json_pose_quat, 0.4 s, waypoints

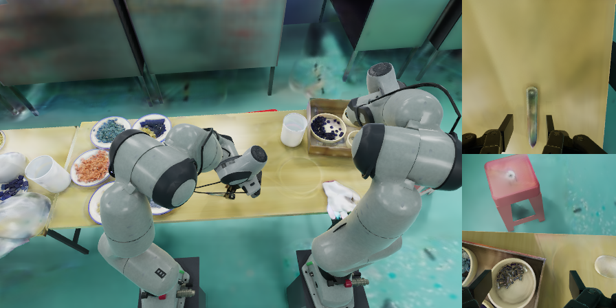R 504 -628 245, 1 -46 -89, -100 -3 0, 88. L 342 54 44, 5 35 -94, -98 18 1, 41. Camera -200 35 1171, 55 -1 -84, -6 -100 -3
{"right": {"position": [0.504, -0.628, 0.245], "rotation": [0.165, 0.699, -0.675, 0.169], "gripper": 0.088}, "left": {"position": [0.342, 0.054, 0.044], "rotation": [0.134, -0.627, 0.758, 0.119], "gripper": 0.041}}

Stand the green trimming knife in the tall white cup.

{"right": {"position": [0.505, -0.626, 0.243], "rotation": [0.164, 0.699, -0.676, 0.167]}, "left": {"position": [0.344, 0.048, 0.026], "rotation": [0.141, -0.625, 0.760, 0.114], "gripper": 0.042}}
